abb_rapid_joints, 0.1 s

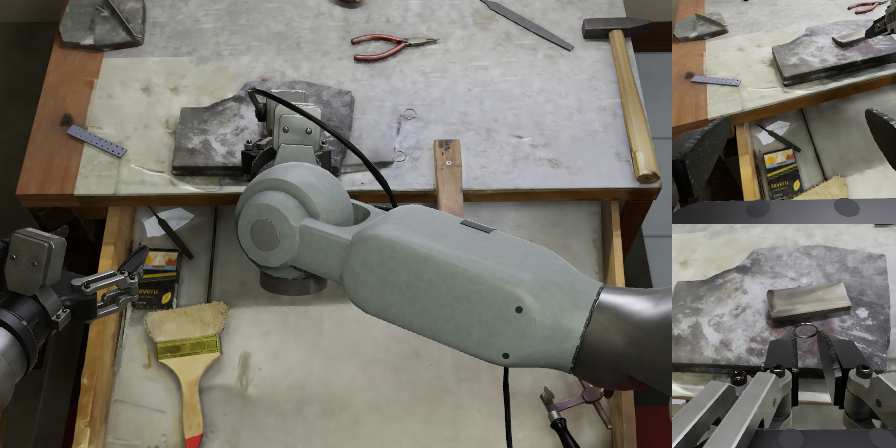R joints 16 81 -59 72 116 -10 60, 718 99 58, 73 10 -67, 5 -99 -10, 18. L joints 5 -7 44 -121 -88 12 -22, 558 269 111, 84 -23 -50, -26 -96 0, 84. Camera 117 -9 859, 52 5 -85, 2 -100 -5
T_ROB_R: MoveAbsJ [15.8,81.0,-59.3,71.9,116.2,-10.4,60.0], vmax, fine, tool0;
T_ROB_R: g_MoveTo 17.7;
T_ROB_L: MoveAbsJ [5.4,-7.3,43.6,-120.6,-88.0,12.5,-22.3], vmax, fine, tool0;
T_ROB_L: g_MoveTo 83.8;

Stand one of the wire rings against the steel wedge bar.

T_ROB_R: MoveAbsJ [16.6,81.9,-60.7,70.9,114.4,-12.0,57.9], vmax, fine, tool0;
T_ROB_R: g_MoveTo 13.4;
T_ROB_L: g_MoveTo 84.0;
